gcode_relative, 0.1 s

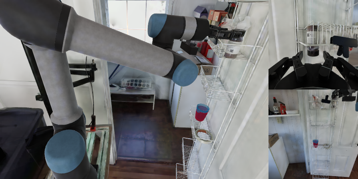R 579 246 525, 99 8 -10, -8 100 0, 66. Camera 204 -310 635, 4 85 -53, 100 -4 1

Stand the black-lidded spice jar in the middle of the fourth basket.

G91 G1 X5.0 Y-0.2 Z-0.1 A0.0 B0.0 C0.0 S52.1
